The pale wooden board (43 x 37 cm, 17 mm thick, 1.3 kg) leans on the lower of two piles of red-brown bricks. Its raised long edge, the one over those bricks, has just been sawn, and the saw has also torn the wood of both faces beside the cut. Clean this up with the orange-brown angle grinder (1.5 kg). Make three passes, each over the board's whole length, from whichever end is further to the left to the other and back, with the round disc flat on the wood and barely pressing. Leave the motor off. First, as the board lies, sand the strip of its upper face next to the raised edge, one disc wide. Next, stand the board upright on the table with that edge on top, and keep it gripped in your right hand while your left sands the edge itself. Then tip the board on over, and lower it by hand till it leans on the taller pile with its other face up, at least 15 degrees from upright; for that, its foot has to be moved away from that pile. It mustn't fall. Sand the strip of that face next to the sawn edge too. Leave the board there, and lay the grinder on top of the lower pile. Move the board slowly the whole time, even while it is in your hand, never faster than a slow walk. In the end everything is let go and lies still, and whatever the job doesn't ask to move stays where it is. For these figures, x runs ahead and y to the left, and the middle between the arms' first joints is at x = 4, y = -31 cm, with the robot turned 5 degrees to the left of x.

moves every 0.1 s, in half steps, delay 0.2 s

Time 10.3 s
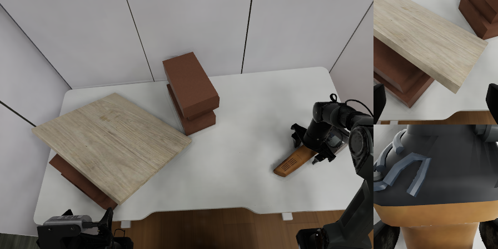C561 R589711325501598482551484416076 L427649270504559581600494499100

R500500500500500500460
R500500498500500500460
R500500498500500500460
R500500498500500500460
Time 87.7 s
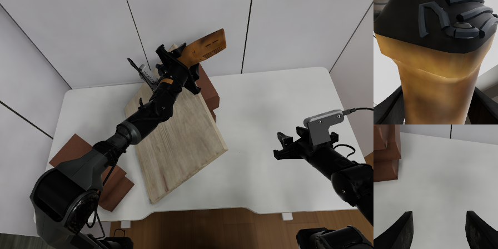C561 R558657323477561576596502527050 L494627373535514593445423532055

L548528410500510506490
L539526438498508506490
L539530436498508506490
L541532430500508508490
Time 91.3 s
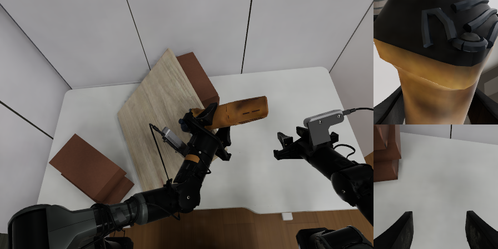C561 R558657323477561576596502527050 L512629326542508590446422532055

L495524558503502512490
L491524566502500510490
L490520576502502510490
L497516556502504510490
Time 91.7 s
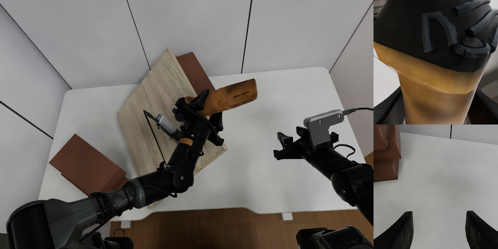C561 R558657323477561576596502527050 L508629335540508591444423531055

L489518562502502510490
L483516569502500508490
L482512577502500506490
L491512558504500508490
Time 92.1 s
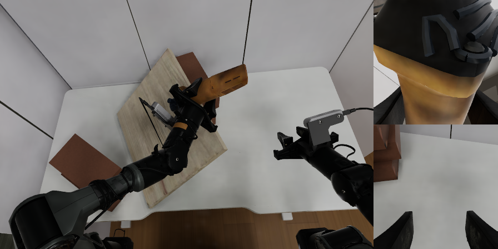C561 R558657323477561576596502527050 L504630346539510592443424532055

L485516563498496508490
L481518573494494506490
L482512583492492504490
L487514561494494504490
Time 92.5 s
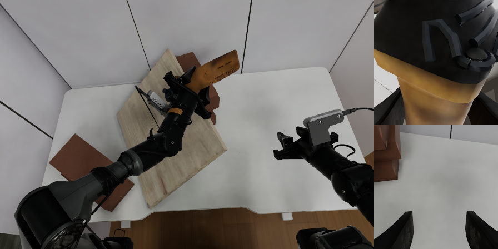C561 R558657323477561576596502527050 L500629356537511592442425532055

L477516565496494506490
L473516571498496506490
L472508581500496504490
L470506587500496502490
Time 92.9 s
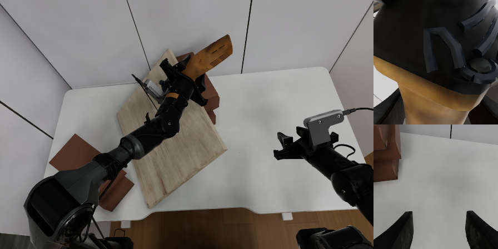C561 R558657323477561576596502527050 L497629367534514593439428533055

L466506589
L466504585500496502490
L466500585
L466498587502496502490
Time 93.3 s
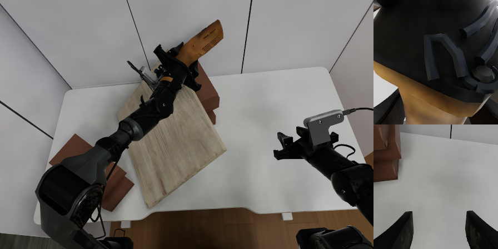C561 R558657323477561576596502527050 L492629380532515594437429532055

L468494577
L469492571504496500490
L471492563
L475490555
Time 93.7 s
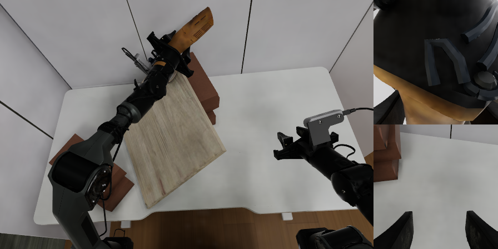C561 R558657323477561576596502527050 L486630393530516594437430532055

L478478543506498498490
L478468535508498498490
L473460517506498498490
L466452498
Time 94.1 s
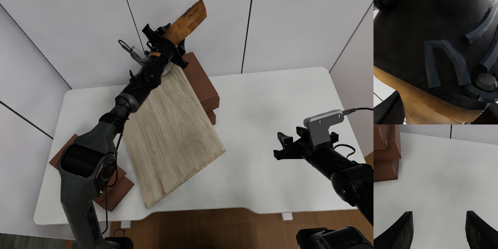C561 R558657323477561576596502527050 L482630401530516594436430532055

L472458493
L480460493
L486466495506498500490
L492474498
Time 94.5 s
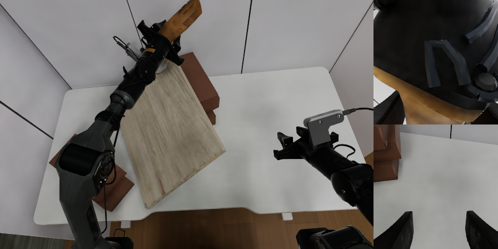C561 R558657323477561576596502527050 L479628403530516594435431532055

L494480498
L494480500
L492480500
L494482500
